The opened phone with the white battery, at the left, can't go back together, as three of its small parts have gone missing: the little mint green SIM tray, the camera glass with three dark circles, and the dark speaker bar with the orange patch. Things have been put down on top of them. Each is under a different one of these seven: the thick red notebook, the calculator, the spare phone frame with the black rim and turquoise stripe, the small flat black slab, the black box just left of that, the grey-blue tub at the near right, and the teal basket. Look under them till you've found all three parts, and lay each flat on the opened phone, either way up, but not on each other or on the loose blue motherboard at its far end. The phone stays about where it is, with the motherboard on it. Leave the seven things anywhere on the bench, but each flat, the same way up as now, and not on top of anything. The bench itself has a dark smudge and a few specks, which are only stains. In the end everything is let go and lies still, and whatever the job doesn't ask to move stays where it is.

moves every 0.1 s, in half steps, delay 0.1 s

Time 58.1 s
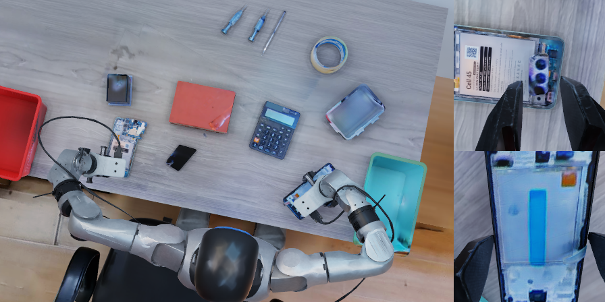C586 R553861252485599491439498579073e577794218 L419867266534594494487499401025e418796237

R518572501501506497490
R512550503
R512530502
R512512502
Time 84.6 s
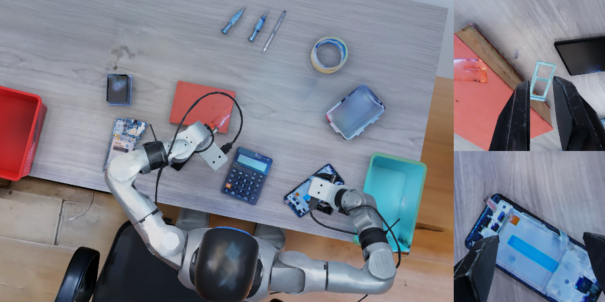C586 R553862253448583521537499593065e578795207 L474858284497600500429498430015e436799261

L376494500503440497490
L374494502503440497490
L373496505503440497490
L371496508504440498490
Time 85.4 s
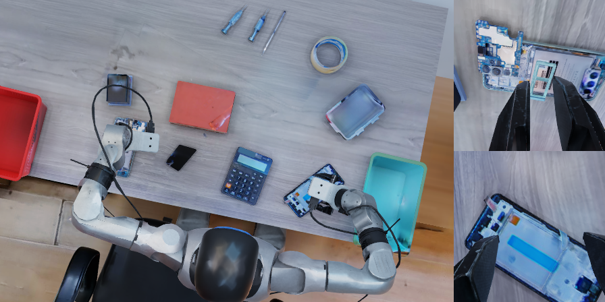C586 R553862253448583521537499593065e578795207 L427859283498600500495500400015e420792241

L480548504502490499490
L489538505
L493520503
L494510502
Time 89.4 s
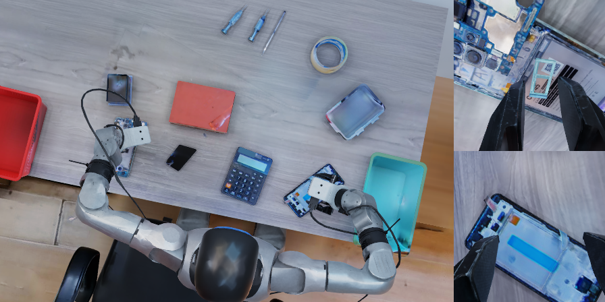C586 R553862253448583521537499593065e578795207 L422872282499600500523500403022e421797245

R482498519500502500460 L504480505501500497500
R461496536500502500460 L509458507
R427492562500504500460 L547448534506498480500
R407492578500506500467 L584450562511496465500
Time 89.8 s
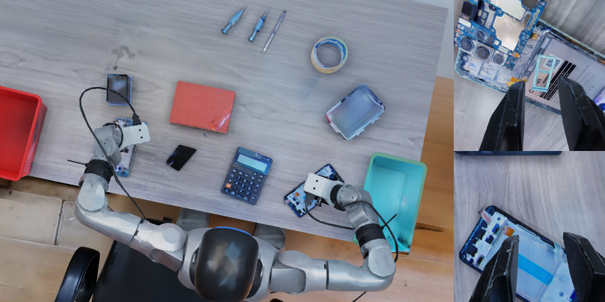C586 R549861258448582522537499593027e578797210 L424868284501600501523501403022e421797245

R399492583498508501479 L614458581513492451500
R401494584497508499495 L620460590515490445500
R404494585497508497500 L616470587516490447477
R405494587497510497500 L610476587517490449477
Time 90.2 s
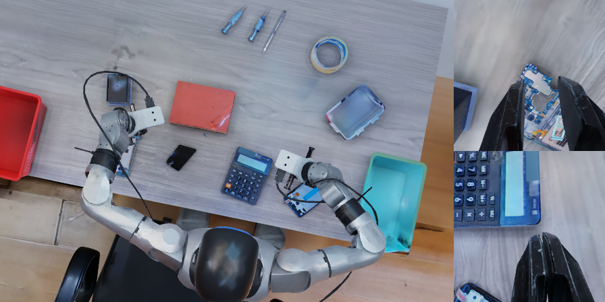C586 R530859273447581523539499592000e574806224 L442863296526596507527500404016e424798250

R409496587497512497500 L575494561513492466490
R408494588499510498500 L538508536509494481500
R416502587501510497500 L508506514506496493500
R423510584501510497500e402518565 L507498510505500496500
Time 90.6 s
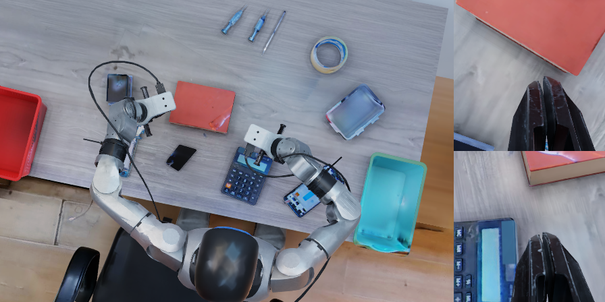C586 R511858287447581524542501591000e561811241 L453864304541590513531499405000e428803255

R458520558501508497500e431518537 L506492508e499510498
R487522536503504497500 L505492507e499510498
R504508520506502498500 L506492508
R493500509 L506488508
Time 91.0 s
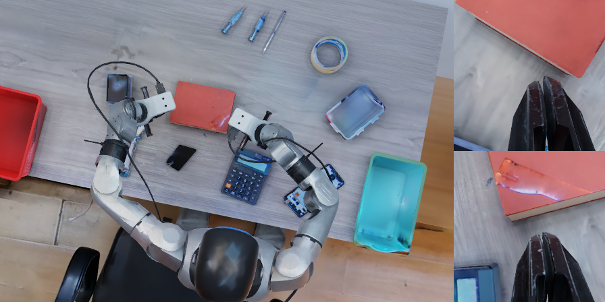C586 R505863296449582526547501588000e550814248 L453864305542590514532500405000e428805255

R493494503 L506494504
R491494504 L505494502
R491492504 L503494503
R491492504504496498500 L503494503
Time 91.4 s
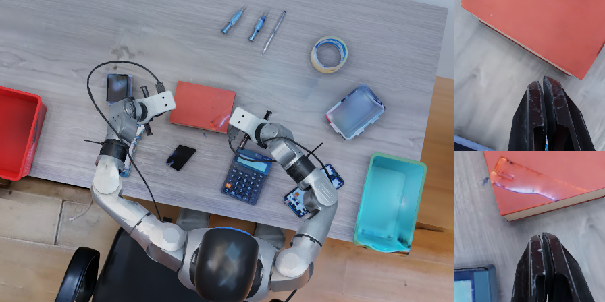C586 R505863296449582526548501588000e550814248 L453864305542590514532500405000e428805255

R491492504 L504494505
R491492504 L504494505
R491492504 L503494503
R491492504 L505494502
R493492503 L506494504
R494492502 L504494505
R494492502 L503494503
R494492502 L504494505
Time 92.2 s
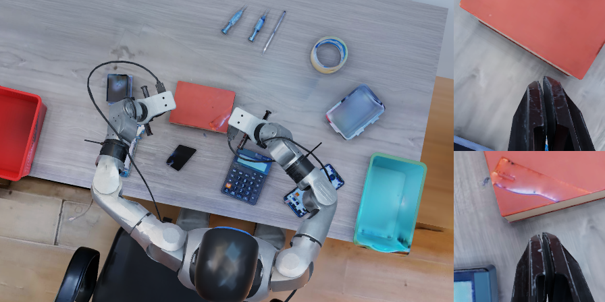C586 R504863296450582526547501588000e550814248 L453864305542590514532500405000e428805255

R495492504 L504494505
R495492504 L504494505
R492504506 L507506506
R490516507 L507518506
R489526509 L508526508
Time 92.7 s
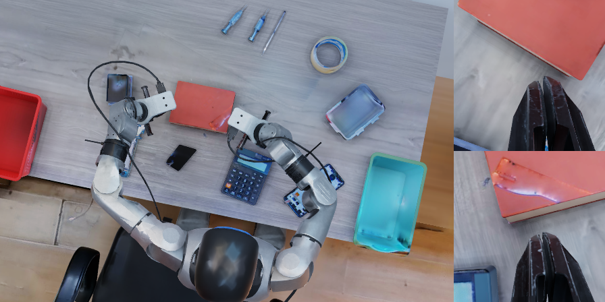C586 R504864296450582526547501588000e549815248 L453865305542590514532500405000e429805255

R492520506 L506518508
R493520505 L505518507
R493524503 L504522505
R490530502 L508528503
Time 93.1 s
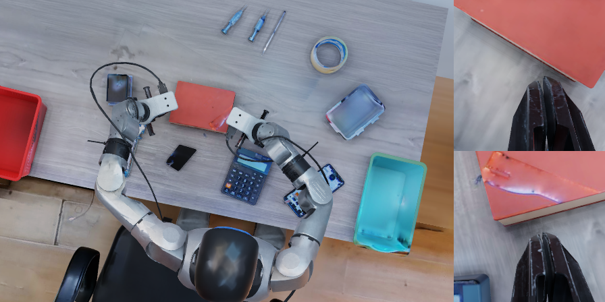C586 R503868297450582526547500588000e547817248 L454869305543589514532500405000e430808256

R493522503 L506520504
R483512505 L514512503
R472504506 L524506500
R474502505 L525504498
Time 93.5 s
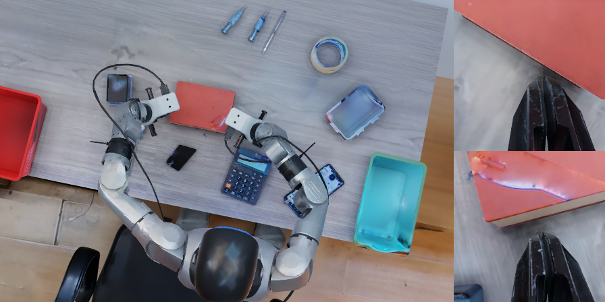C586 R501872297449582526547501588000e545818248 L455873306542589515532501405000e431810256

R475496509 L529500496
R472494510 L533498495
R469490509 L536494493
R466486506505494502500 L541488493499504492500
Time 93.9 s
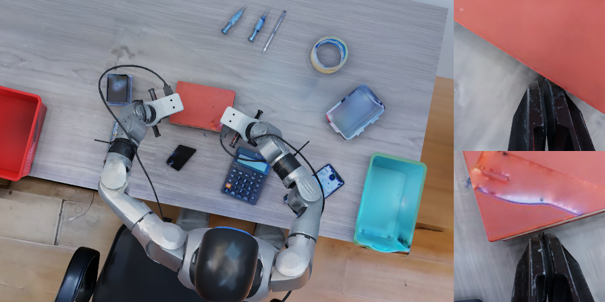C586 R500874298452584526549501587000e541819249 L456874305539591516534502406000e431810256

R464474503504492505500 L543476494498508490500
R463462501504492505500 L543464494500508489500
R464460498505492507500 L542466497502510488500
R460452498505490511500 L539462498502508488500
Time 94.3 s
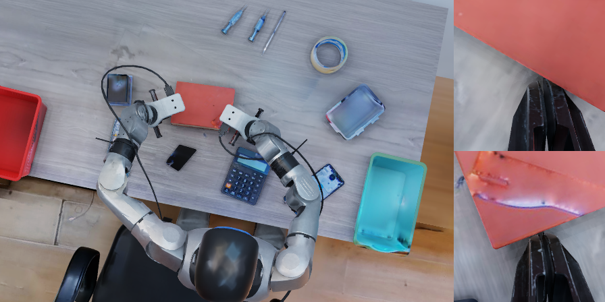C586 R501873299456585527550499586000e540817250 L457872304538591516536501407000e431808256

R456446499505490511500 L538458501502508488500
R455452498505488511500 L538458501502508488500
R467458495505488511500 L549468498502508488500
R478464494505488511500 L562474497503510488500
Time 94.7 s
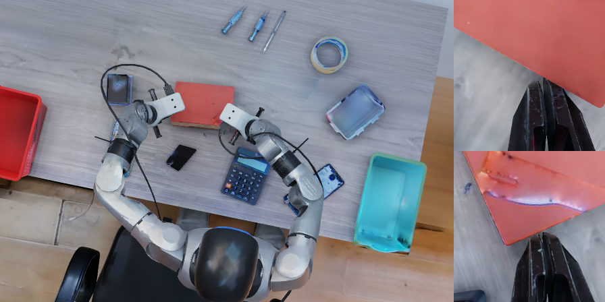C586 R501869299456586528551498586000e542816250 L457869304537592515536501407000e430806256

R485466491505488511500 L571472497503510488500
R483470490505488511500 L567474499504510489500
R484474487503488512500 L569476498504510489500
R486476489503488512500 L571480497503510488500
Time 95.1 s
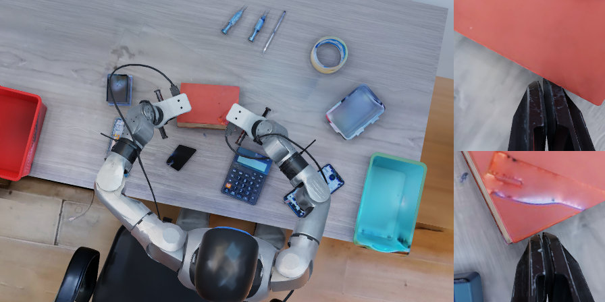C586 R506867299456585528551497586000e546815249 L461867303537592515536501407000e430806256

R491478489503488512500 L575480496503510488500e513514510
R492478491503488512500 L575480496503510488500e513514510
R481476491505488511500 L564478501506510489500
R482476493506488513500 L563478499506510489500
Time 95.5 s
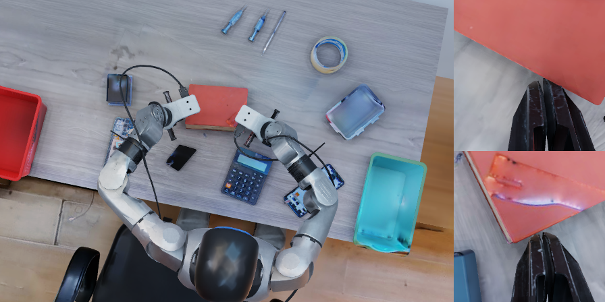C586 R511867298457586528551498586000e551815247 L467868302537592515536500407000e432807257

R483478490506488513500 L566478497506510489500
R490478491503488512500 L572478495503510488500
R493476494505488511500 L575478496503510488500
R482476495505488511500 L566478495503510488500
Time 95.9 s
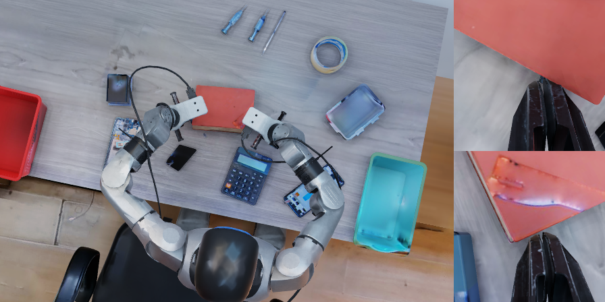C586 R516866296456585528551498586000e554814246 L471867302537592515536501407000e433808259

R482478495505488511500 L564478496503510488500
R487478495505488511500 L569478494503510488500
R493478494505488511500 L574476494503510488500
R493478494505488511500 L575476491503510488500
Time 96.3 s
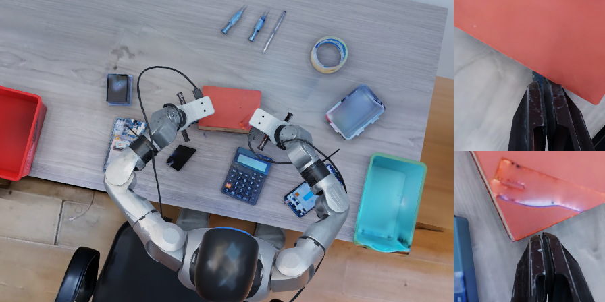C586 R520866295456585527551499586000e557814244 L476867301536592516537501407000e435809260

R485480496507488510500 L565476494503510488500
R486480497507488510500 L567476493503510488500
R489478496507488510500 L569476494503510486500
R496478495505488511500 L577474492504512485500
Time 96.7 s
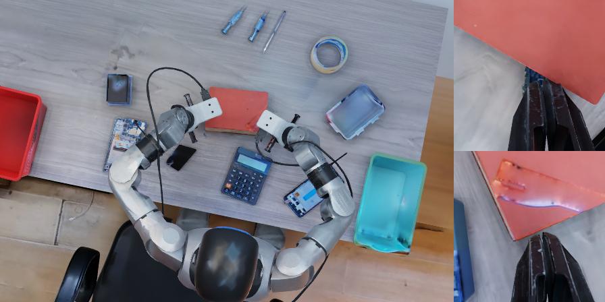C586 R525866294455585528551499586000e560813242 L480867301535592516537502407000e438810262

R496478495505488511500 L577474492504512485500
R487478499507488510500 L565474494505510487500
R487480501507488510500 L568474492503510486500
R492480501506490508500 L570474491503510486500
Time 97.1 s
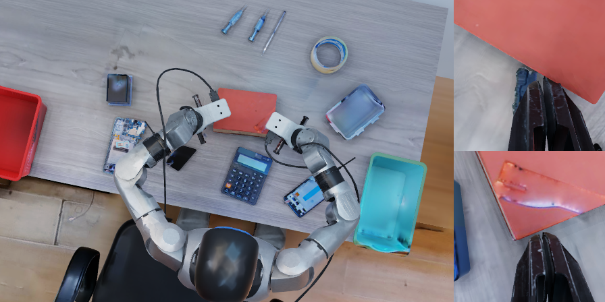C586 R530866293455585527551499586000e563812239 L485867300536592516537502407000e441811263

R497480499506490508500 L577474491503512486500
R497478499507488510500 L577474491503510486500
R487478501507488510500 L567474493503510486500
R487480501507488510500 L567476493503510486500
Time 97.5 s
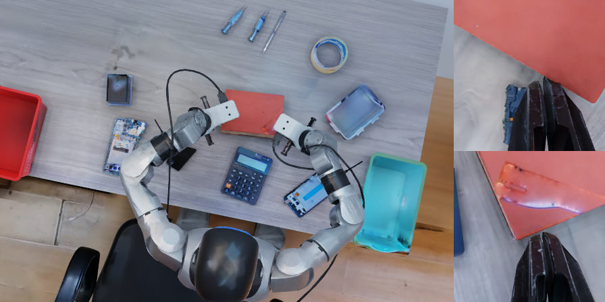C586 R535865292455585527551499586000e565811237 L491867299536592516536502407000e445812265

R490482502507490510500e501508493 L568478492503510486500e529514507
R498484501505490511500e503508492 L575478491504510485500e534516507
R500482504507490510500 L576476493504510485500
R487480506507488510500 L563474494504510485500
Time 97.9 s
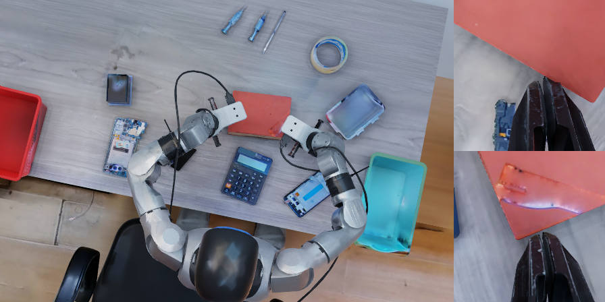C586 R540866291455585527551500586000e566812235 L496868298536592515536502407000e448814265

R481492506507488510500 L552488495504510485500
R476504506507488510500 L544498496505510487500
R479506507508490508500 L542500497505510487500
R478510505508490508500 L538504497503510488500
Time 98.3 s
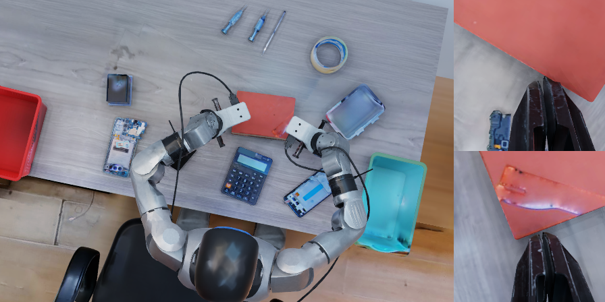C586 R542868291454585527550500587000e566813235 L498870298536592516536502407000e450815265

R480514504506490508500 L533508496503510488500
R480514504505492507500 L531508497503510488500
R492508501502492506500 L520502496502510488500
R503502497502492506500 L507494497500508491500
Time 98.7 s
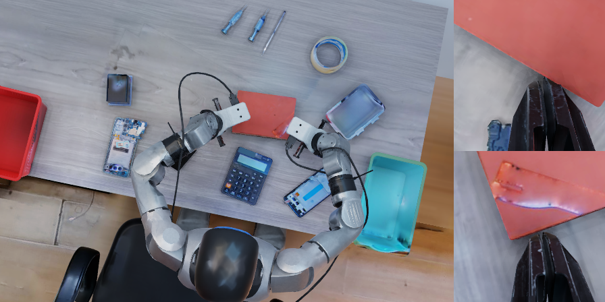C586 R542870291452583528549499587000e565815235 L498873299538591517536502407000e450817265

R515500494502494504500 L499490498500508491500
R513498494 L499490498502506495500
R514486498 L496482502503504497500
R513474501 L498470501503504497500
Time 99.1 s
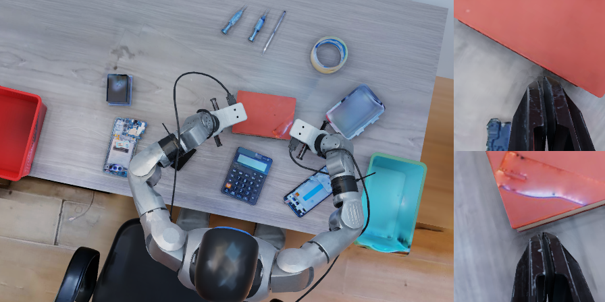C586 R544871290449582527546500589000e566815234 L497873298541590515534500406000e448816264

R511466500 L495462504
R507462501 L499456503503504497500
R506460504 L499456503502504495500
R504468505 L501464502
